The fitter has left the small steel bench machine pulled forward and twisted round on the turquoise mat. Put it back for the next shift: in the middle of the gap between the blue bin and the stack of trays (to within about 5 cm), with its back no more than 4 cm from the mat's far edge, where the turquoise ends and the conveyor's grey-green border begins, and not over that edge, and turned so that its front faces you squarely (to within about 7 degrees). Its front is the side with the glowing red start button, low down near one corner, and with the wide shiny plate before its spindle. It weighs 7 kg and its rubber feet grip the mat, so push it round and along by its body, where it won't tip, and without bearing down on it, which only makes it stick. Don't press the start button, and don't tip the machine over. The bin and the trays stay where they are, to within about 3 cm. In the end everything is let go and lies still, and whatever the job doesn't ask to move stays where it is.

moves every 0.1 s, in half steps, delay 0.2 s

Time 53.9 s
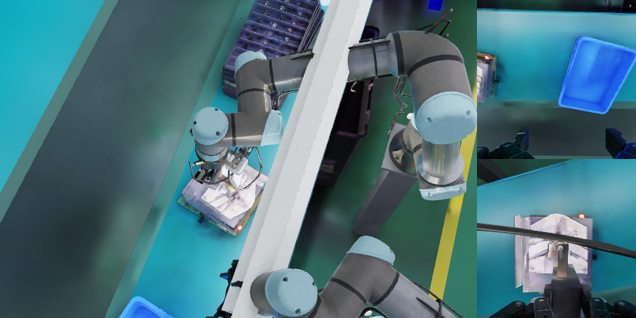C566 R481859401499600508445506417036 L484813309456589513469499405087

R497496486
R497496486498494501490
R497496486498494501490
R497496486498494501490
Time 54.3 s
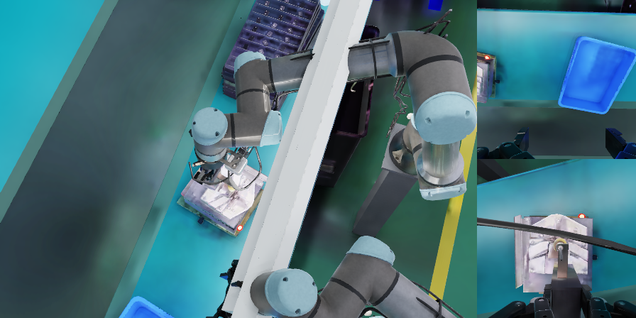C566 R480859401499600508447506416036 L484813309456589513469499405087

R497498486498494501490
R497498486
R497498486498494501490
R497498486
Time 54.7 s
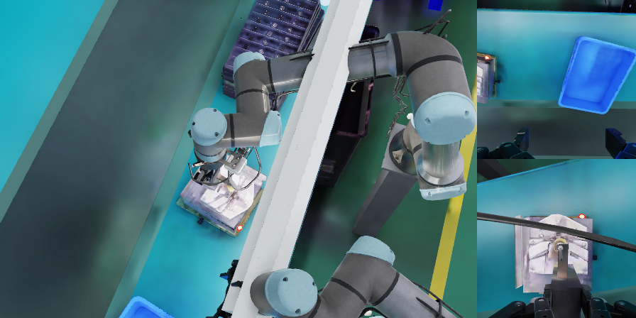C566 R480859400499600508448506415036 L484813309456589513469499405087

R495498487498494501490
R497496486498494501490
R497496486498494501490
R497496484498494501490
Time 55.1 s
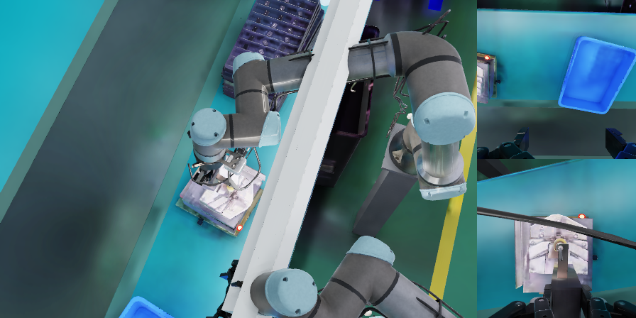C566 R480859400499600508450506414036 L484813309456589513469499405087

R497496484498494501490
R495496485498494501490
R495496485498494501490
R495498485498492501490
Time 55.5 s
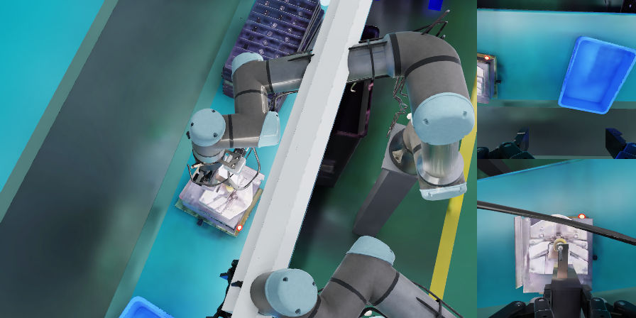C566 R479859400499600508451506413036 L484813309456589513469499405087

R495498485498492501490
R497496484498492501490
R497496484498492501490
R497496484498492501490
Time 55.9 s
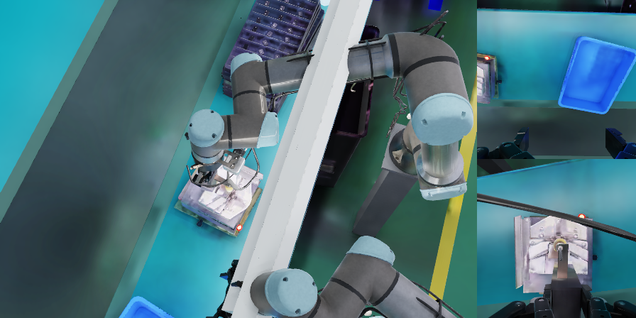C566 R478859399499600508454506412036 L484813309456589513469499405087

R497498484498492501490
R497498484498492501490
R495498485498492501490
R495498485498492501490
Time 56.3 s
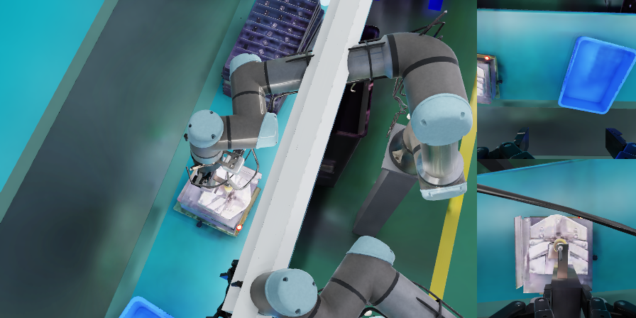C566 R478859399499600508456506411036 L484813309456589513469499405087

R495498485498492501490
R495496485498492501490
R496496482498492501490
R496496482498492501490
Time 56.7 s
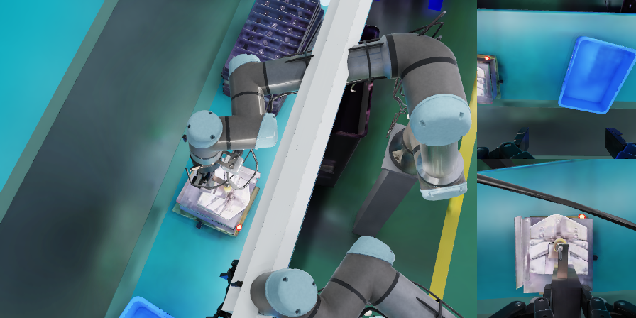C566 R477859398498600508458506409036 L484813309456589513469499405087

R496496482498492501490
R496496482498492501490
R497498484498492501490
R497498484498492501490
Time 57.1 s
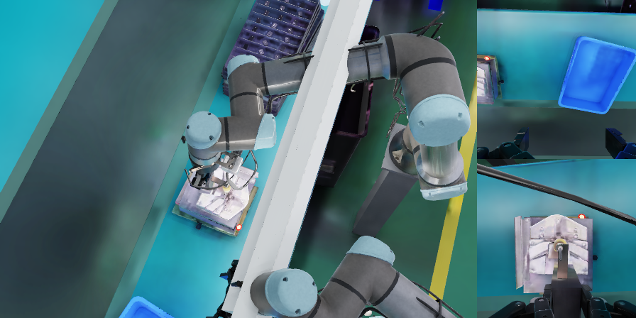C566 R476859398498600508461506408036 L484813309456589513469499405087

R497498484498492501490
R496498482498492501490
R496498482498492501490
R496498482498492501490
